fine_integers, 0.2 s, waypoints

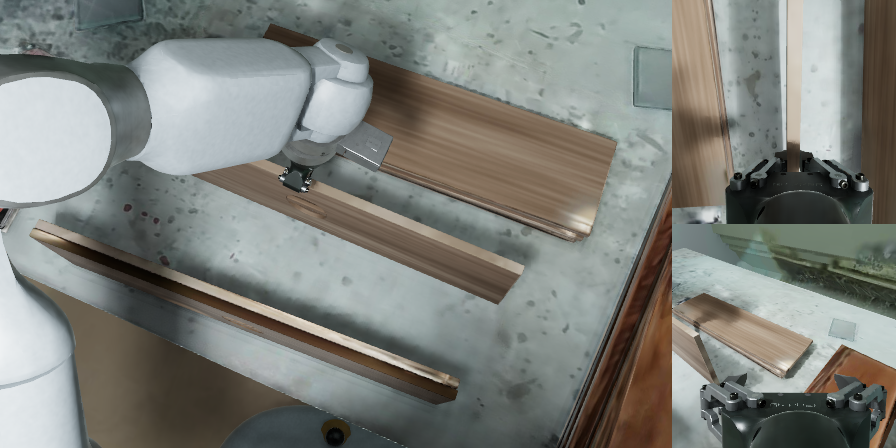R 295 -458 339, 75 31 -58, 38 -93 -1, 102. L 462 102 218, 1 12 -99, -96 28 2, 15. Camera 135 2 1151, 28 4 -96, 15 -99 0
29538,-45833,33862,-25944,-5022,-13262,10180,46180,10236,21820,-18379,24450,1372,1459

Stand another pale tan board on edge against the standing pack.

29538,-45833,33862,-25944,-5022,-13262,10180,39082,12764,20293,-18721,24276,2427,0
